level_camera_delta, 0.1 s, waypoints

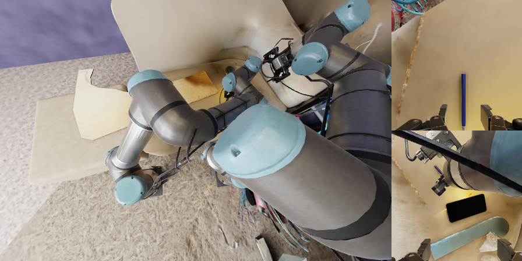R 401 454 473, -8 95 30, -50 -30 81, 88. L 293 684 444, 0 100 0, -97 0 25, 47. Camera 752, 6 95 30, 100 -6 0

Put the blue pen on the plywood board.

R499500500500500500500 L497538499500500500485
